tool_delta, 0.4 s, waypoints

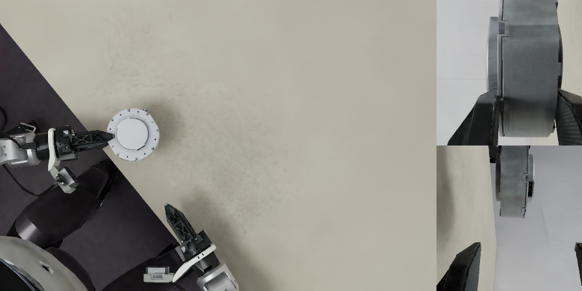R -86 1350 0, -55 0 84, 0 -100 0, 54. L -199 1358 130, 99 2 13, -2 100 0, 27. Camera 1454, 0 100 9, 100 0 0

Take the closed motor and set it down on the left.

R499498489501500500501 L450504453500474499473
